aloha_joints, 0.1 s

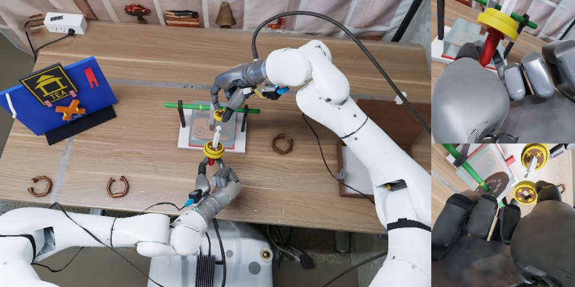R joints 4 -42 -52 -104 -5 -16 69, 517 -15 272, -41 7 -91, -86 -34 37, 34, tips -62 -142 232, -61 -189 232, -28 -136 138, -7 -141 132, 7 -153 121. L joints 13 47 92 -136 137 -39 -46, 447 13 123, 97 25 7, 26 -93 -28, 15, tips -61 155 218, -62 181 219, -32 148 126, -15 158 120, 5 161 111. Camera 110 -17 1036, 39 2 -92, 5 -100 0
[0.235, 0.819, 1.612, -2.381, 2.385, -0.687, -0.802, 0.15, -0.061, 0.155, 0.218, -0.062, 0.181, 0.219, -0.032, 0.148, 0.126, -0.015, 0.158, 0.120, 0.005, 0.161, 0.111, 0.077, -0.735, -0.910, -1.810, -0.093, -0.272, 1.200, 0.36, -0.062, -0.142, 0.232, -0.061, -0.189, 0.232, -0.028, -0.136, 0.138, -0.007, -0.141, 0.132, 0.007, -0.153, 0.121]

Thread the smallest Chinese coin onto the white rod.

[0.235, 0.819, 1.612, -2.381, 2.385, -0.687, -0.802, 0.00, -0.061, 0.155, 0.218, -0.062, 0.180, 0.219, -0.032, 0.148, 0.126, -0.015, 0.158, 0.120, 0.005, 0.161, 0.111, 0.068, -0.739, -0.916, -1.815, -0.096, -0.272, 1.189, 0.00, -0.062, -0.142, 0.232, -0.061, -0.189, 0.232, -0.028, -0.136, 0.138, -0.007, -0.141, 0.132, 0.007, -0.153, 0.121]
